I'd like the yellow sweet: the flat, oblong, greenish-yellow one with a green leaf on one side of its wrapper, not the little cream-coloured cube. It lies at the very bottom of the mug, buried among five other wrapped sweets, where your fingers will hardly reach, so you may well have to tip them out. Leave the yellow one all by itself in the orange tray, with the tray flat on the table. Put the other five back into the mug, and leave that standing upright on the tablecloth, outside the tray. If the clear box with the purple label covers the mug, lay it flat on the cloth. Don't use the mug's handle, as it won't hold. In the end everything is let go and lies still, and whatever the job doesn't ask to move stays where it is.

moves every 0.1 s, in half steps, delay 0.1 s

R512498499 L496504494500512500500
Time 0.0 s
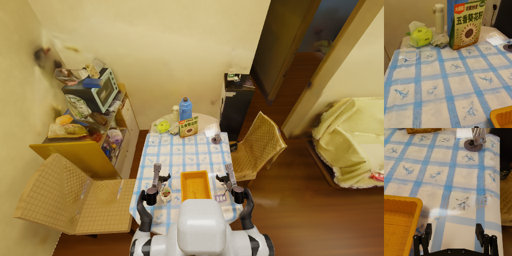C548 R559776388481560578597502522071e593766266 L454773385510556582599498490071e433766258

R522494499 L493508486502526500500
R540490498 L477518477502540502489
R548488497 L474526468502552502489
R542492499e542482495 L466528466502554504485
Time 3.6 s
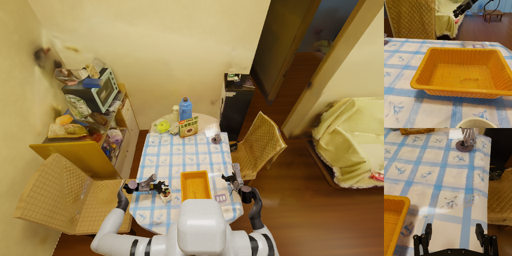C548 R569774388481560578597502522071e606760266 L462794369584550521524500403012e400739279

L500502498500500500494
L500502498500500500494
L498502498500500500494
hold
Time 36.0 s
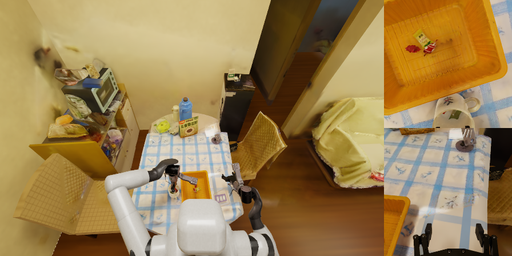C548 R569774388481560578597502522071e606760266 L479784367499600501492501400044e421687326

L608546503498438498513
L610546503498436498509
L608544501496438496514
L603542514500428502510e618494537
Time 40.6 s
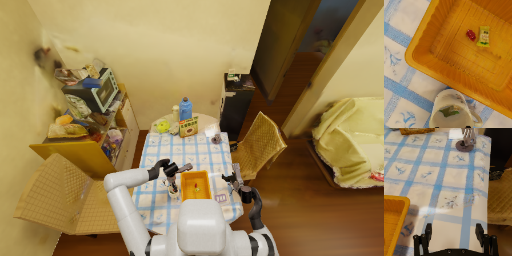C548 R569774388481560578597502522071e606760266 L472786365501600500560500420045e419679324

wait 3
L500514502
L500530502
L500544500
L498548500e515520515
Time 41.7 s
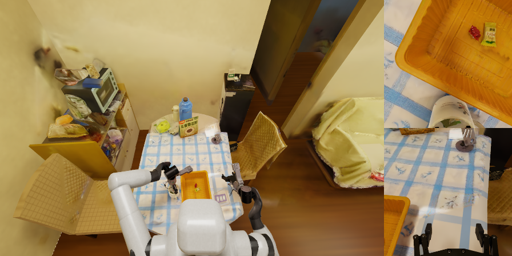C548 R569774388481560578597502522071e606760266 L473796365500600500559500420045e422683326

L498502502500500500505
hold
hold
hold
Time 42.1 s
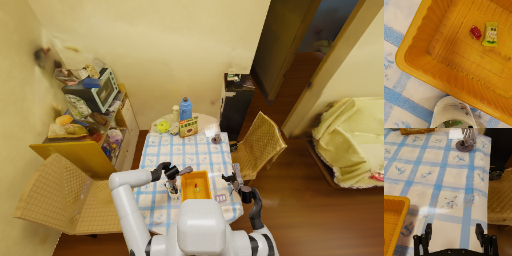C548 R569774388481560578597502522071e606760266 L472796365500600500559500419052e422682326

L500472500
L500440500
L518424507504494498500
L533428514506488496500
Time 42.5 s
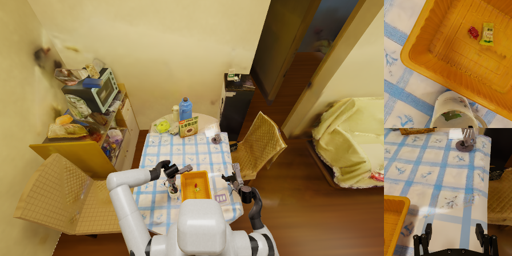C548 R569774388481560578597502522071e606760266 L473787365500600500562500421051e422679326

L569472526511472491486
L598516538515458487486
L606544539515456485491
L606552537515456483500
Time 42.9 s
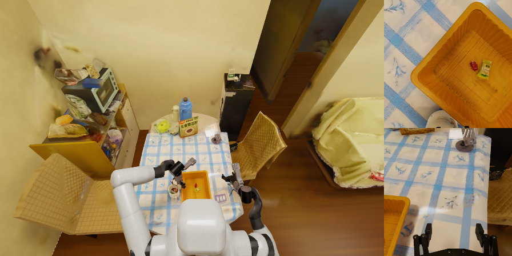C548 R569774388481560578597502522071e606760266 L491787372508599511581500441038e428681329

L602552532511458487493e538594534
L600548528505458490493e522652525
L583538515492468500495
L560530504483478509500
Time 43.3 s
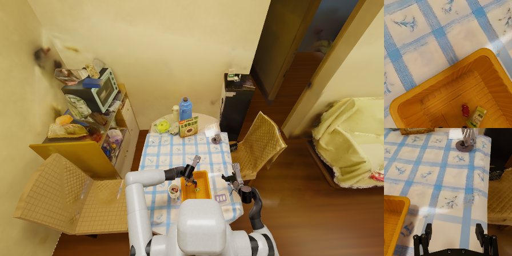C548 R569774388481560578597502522071e606760266 L508796379506598518594500466032e436700334

L538516500488488503500
L522508493494496496500
hold
hold
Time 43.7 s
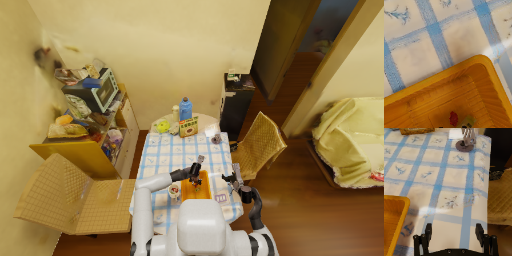C548 R569774388481560578597502522071e606760266 L512798379504599513596500471032e442715334

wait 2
L504520500
L506542500
L504550498
L502546500e513542489
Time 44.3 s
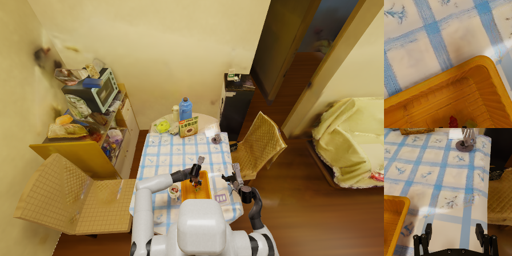C548 R569774388481560578597502522071e606760266 L513803379504599514596500471032e443717333

L502538502e511542489
L504534498
L504522500
L502514502
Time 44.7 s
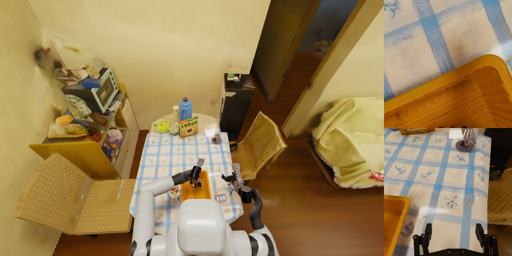C548 R569774388481560578597502522071e606760266 L513810380504599514596500471032e445724332

L500508500500500500469
L500502500500500500469e502512496
L500500500500500500482e502512496
L500502498498500500485
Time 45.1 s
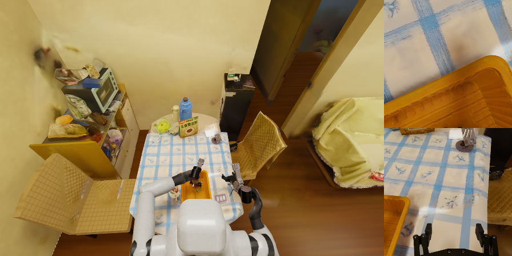C548 R569774388481560578597502522071e606760266 L514811380504599514596500471016e445725331

L498502500500500502485
L500500500500500500485
L500474496504500496490
L498448494506500492490
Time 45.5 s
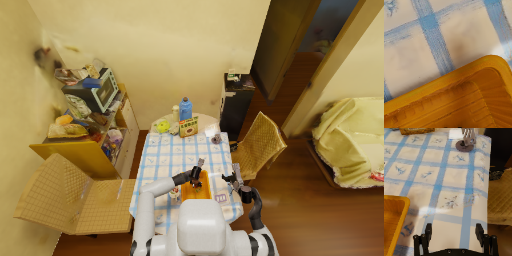C548 R569774388481560578597502522071e606760266 L513811380504599514596500471016e444725331

L491412491509500489490
L481390489511500489490
L445408483515508491490
L413436477516514495490
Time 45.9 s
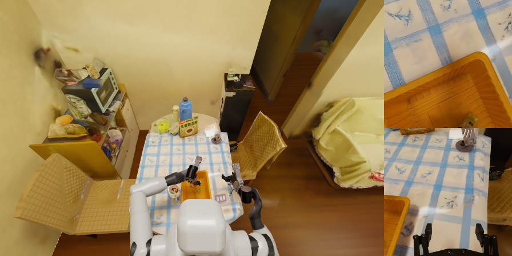C548 R569774388481560578597502522071e606760266 L508792377513597521595494469016e429719327

L388466469508514500490
L386476469504514504490
L388482471504512506490
L392482471504512504490
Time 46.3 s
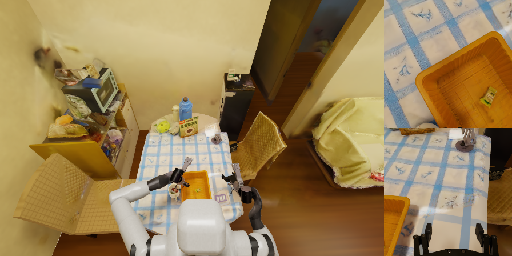C548 R569774388481560578597502522071e606760266 L486787370513596524591498459016e410714316

L419490479504508502490
L445498487502504502490
L477502491
L492500498
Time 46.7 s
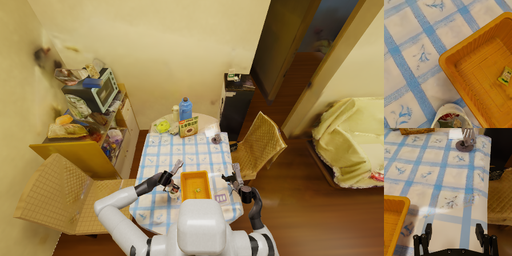C548 R569774388481560578597502522071e606760266 L474786367512596525589500455016e401712308

hold
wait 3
L502516500
L502530498
L502546496
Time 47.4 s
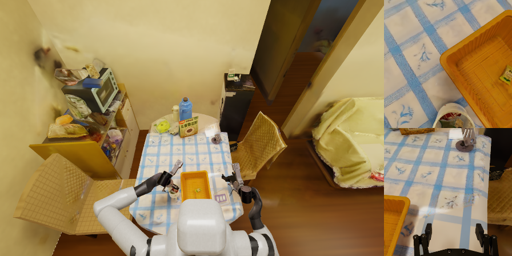C548 R569774388481560578597502522071e606760266 L474788367513596525589500454016e401713307

L502554496
L502542496
L500526496
L500512500500500500514
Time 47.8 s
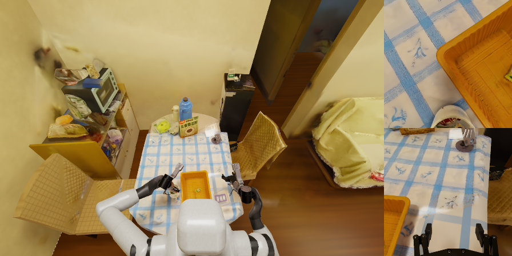C548 R569774388481560578597502522071e606760266 L474796366513596525589500454016e401716307

L500506500498500500508e502492504
L498506498498500500506e502492504
L498506498
L498506496
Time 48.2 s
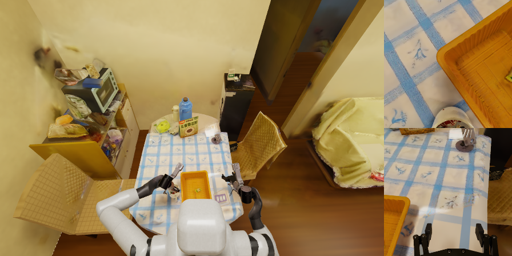C548 R569774388481560578597502522071e606760266 L474796367513596525589500454025e402715307

L498506496
L498480496
L498454496
L485420489506500498500
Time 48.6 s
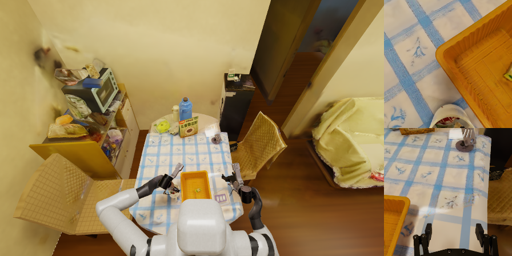C548 R569774388481560578597502522071e606760266 L474793365513596523589499454025e399713305

L471400480510500495500
L447420457515498489500
L429444442521498485500
L439470444515498489500
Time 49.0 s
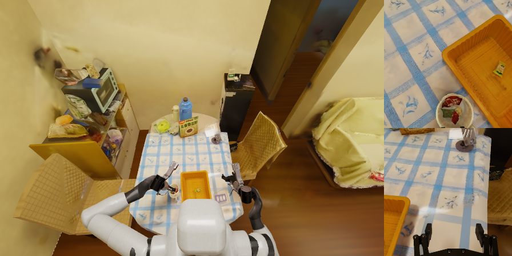C548 R569774388481560578597502522071e606760266 L467777360519593532589498454025e392707294

L458482459508498493500
L481492483
L492498496
hold
